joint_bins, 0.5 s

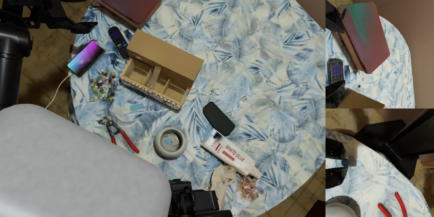R joints -22 -63 80 -144 40 32 71, 107 -121 80, -20 19 -96, 70 71 0, 14. L joints 14 10 43 -110 -13 29 -67, 383 456 140, 77 -29 -57, -36 -93 -1, 92. Camera 187 -37 917, 13 12 -98, 67 -74 0

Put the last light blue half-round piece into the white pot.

123 126 107 118 99 148 128 0 128 128 128 128 128 128 128 255
